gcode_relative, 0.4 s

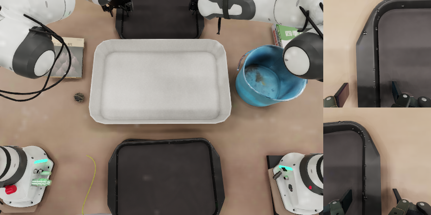R 739 -171 24, 24 11 -97, 3 -99 -10, 73. L 725 224 21, 13 1 -99, 3 -100 0, 75. Camera 1 3 860, 28 1 -96, 2 -100 0

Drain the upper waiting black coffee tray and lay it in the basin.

T1 G91 G1 X-27.1 Y-0.8 Z55.3 A-0.1 B0.1 C0.0 S64.8
T2 G91 G1 X-27.4 Y-2.2 Z58.3 A0.0 B0.2 C0.2 S65.1
